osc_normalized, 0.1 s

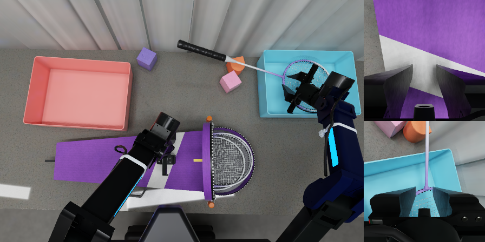R 590 -397 117, 63 25 -74, 78 -28 57, 31. L 351 6 91, 0 -25 -97, -100 0 1, 31. Camera 307 -1 897, 17 -3 -98, 1 -100 3

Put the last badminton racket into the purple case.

[-0.005, -0.001, 0.001, -0.001, 0.004, -0.009, 0.24, 0.000, 0.000, 0.000, 0.000, 0.000, 0.000, 0.24]
